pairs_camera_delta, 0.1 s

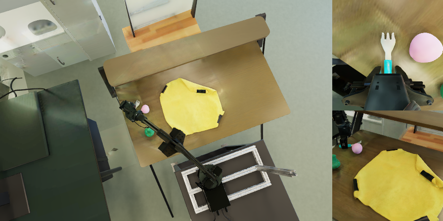R -174 13 1064, -1 19 98, 88 48 -8, 28. Camera 1060, 0 -19 -98

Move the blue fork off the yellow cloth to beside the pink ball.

position x=+1 y=+1 z=+2 rotation rx=-0.1 ry=+0.1 rz=-0.1 grip=+2
